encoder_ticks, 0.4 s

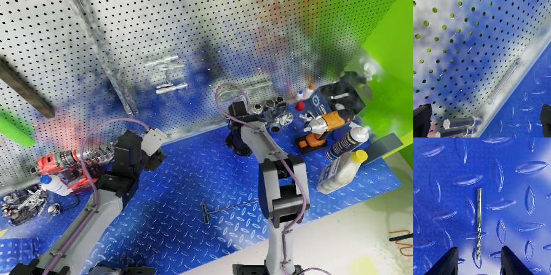R joints 12 128 95 -51 6 44, 442 -157 43, 13 -7 -99, -54 -84 -1, 34. L joints -12 80 47 -4 -7 33, 401 168 185, 80 -4 -60, -41 -77 -50, 89. Camera 71 -22 892, 44 -1 -90, 0 -100 1
2179,3499,3132,1466,2111,2547,34,1909,2962,2586,2000,1964,2421,89

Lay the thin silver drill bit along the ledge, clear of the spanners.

2181,3504,3141,1457,2123,2555,34,1996,2824,2463,2165,2166,2285,89
